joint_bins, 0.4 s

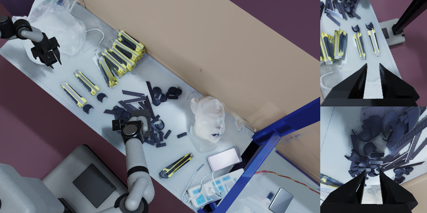R joints -71 26 -94 -86 -18 13 -51, 455 -60 54, 18 -3 -98, 66 75 10, 34. L joints -33 81 -40 -90 15 -28 -77, 371 351 130, -13 -48 -87, -97 26 0, 30. Camera 318 -282 1368, 17 17 -97, 71 -71 0

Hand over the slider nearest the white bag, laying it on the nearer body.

127 134 123 150 92 91 140 82 128 128 128 128 128 128 128 82
